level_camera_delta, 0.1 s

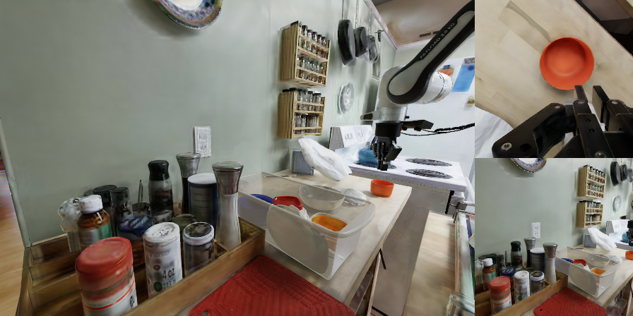R 549 171 691, 1 100 -2, -12 -2 -99, 14. Camera 288, 0 20 98, 100 -1 0

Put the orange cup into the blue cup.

R513501509503497501499
